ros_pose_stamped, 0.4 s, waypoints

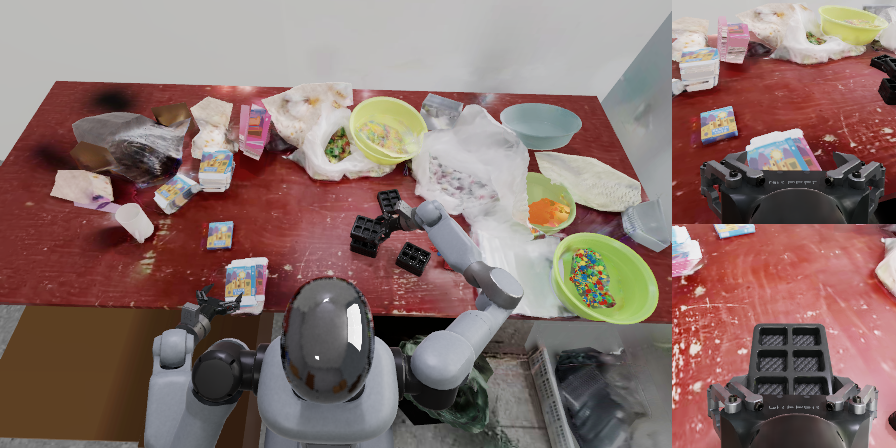R 605 -134 97, 21 63 -75, 95 -31 0, 93. L 309 346 201, 81 -20 -56, -25 -97 -3, 102. Camera -142 -9 1359, 52 1 -85, 3 -100 1
right_pose: {position: {x: 0.6054, y: -0.1335, z: 0.0972}, orientation: {x: -0.757, y: -0.548, z: -0.289, w: 0.208}}
right_gripper: {position: 0.0929}
left_pose: {position: {x: 0.3090, y: 0.3456, z: 0.2013}, orientation: {x: 0.874, y: -0.118, z: 0.469, w: 0.048}}
left_gripper: {position: 0.1018}

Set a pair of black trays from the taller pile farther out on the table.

right_pose: {position: {x: 0.6764, y: -0.1183, z: 0.0990}, orientation: {x: -0.832, y: -0.424, z: -0.318, w: 0.165}}
right_gripper: {position: 0.0814}
